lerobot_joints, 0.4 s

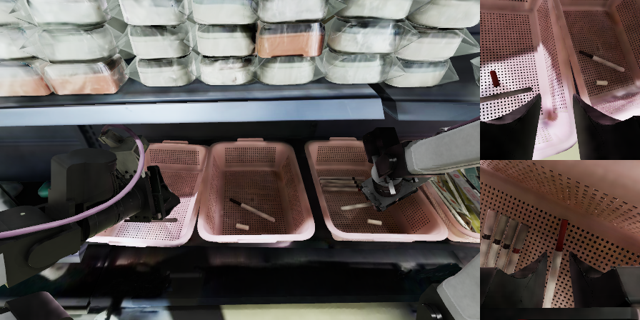R joints 0 94 42 -13 29 66, 326 -363 13, 38 -49 -79, -91 -36 -21, 27. L joints -32 46 21 -2 -7 -22, 248 162 128, 82 -37 -44, -26 -92 29, 38. Camera -94 5 532, 76 0 -65, -1 -100 -1
{"right_j1.pos": 0.4, "right_j2.pos": 93.7, "right_j3.pos": 42.4, "right_j4.pos": -13.3, "right_j5.pos": 29.3, "right_j6.pos": 65.8, "right_grip.pos": 31, "left_j1.pos": -32.5, "left_j2.pos": 45.9, "left_j3.pos": 21.3, "left_j4.pos": -1.7, "left_j5.pos": -7.2, "left_j6.pos": -22.3, "left_grip.pos": 44}

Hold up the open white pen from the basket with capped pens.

{"right_j1.pos": 0.4, "right_j2.pos": 94.3, "right_j3.pos": 43.0, "right_j4.pos": -14.0, "right_j5.pos": 28.8, "right_j6.pos": 65.8, "right_grip.pos": 0, "left_j1.pos": -34.0, "left_j2.pos": 49.3, "left_j3.pos": 17.7, "left_j4.pos": 8.9, "left_j5.pos": -1.8, "left_j6.pos": -28.4, "left_grip.pos": 43}
